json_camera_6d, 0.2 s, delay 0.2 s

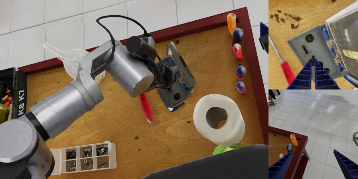R 331 -170 679, -7 -56 83, 84 -48 -25, 103. L 85 -17 909, 39 6 92, 92 -12 -38, 9. Camera 860, -39 -23 -89
{"right": {"position": [0.331, -0.170, 0.679], "rotation": [-0.535, -0.679, -0.503, 0.842, -0.478, -0.251], "gripper": 0.103}, "left": {"position": [0.085, -0.017, 0.909], "rotation": [-0.083, -0.991, 0.104, 0.919, -0.116, -0.377], "gripper": 0.009}}

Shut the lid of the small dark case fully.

{"right": {"position": [0.331, -0.170, 0.679], "rotation": [-0.535, -0.679, -0.503, 0.842, -0.478, -0.251], "gripper": 0.103}, "left": {"position": [0.083, -0.019, 0.903], "rotation": [-0.082, -0.991, 0.105, 0.919, -0.116, -0.377], "gripper": 0.020}}
